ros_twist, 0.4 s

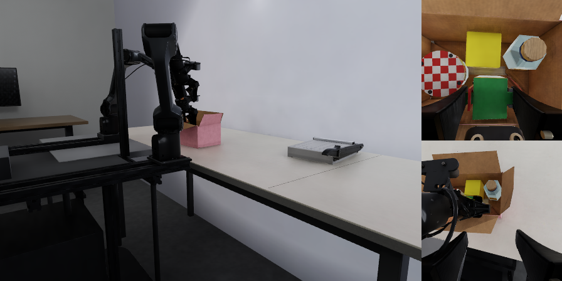R 185 -129 232, 45 23 -86, 21 -97 -15, 72. L 256 -21 98, 34 3 -94, 11 -99 0, 63. Camera -471 -1174 271, 58 79 -18, 80 -60 -1

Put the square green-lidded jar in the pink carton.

right_twist: {linear: {x: 0.000, y: 0.000, z: 0.000}, angular: {x: 0.00, y: 0.00, z: 0.00}}
right_gripper: {position: 0.072}
left_twist: {linear: {x: 0.000, y: 0.001, z: -0.018}, angular: {x: 0.00, y: 0.00, z: 0.00}}
left_gripper: {position: 0.056}
